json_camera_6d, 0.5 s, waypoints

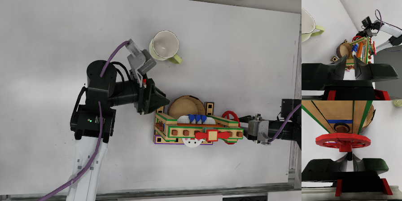R 293 83 702, -90 -6 43, 5 -100 -5, 17. L 36 -11 537, 92 -17 35, 37 63 -68, 22. Camera 702, 16 5 -98
{"right": {"position": [0.293, 0.083, 0.702], "rotation": [-0.436, 0.023, -0.899, 0.047, -0.998, -0.048], "gripper": 0.017}, "left": {"position": [0.036, -0.011, 0.537], "rotation": [0.109, -0.759, -0.642, 0.374, 0.629, -0.681], "gripper": 0.022}}

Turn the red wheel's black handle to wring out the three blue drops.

{"right": {"position": [0.296, 0.061, 0.686], "rotation": [-0.434, 0.016, -0.901, 0.052, -0.998, -0.042], "gripper": 0.001}, "left": {"position": [0.036, -0.010, 0.538], "rotation": [0.107, -0.769, -0.630, 0.374, 0.618, -0.691], "gripper": 0.023}}
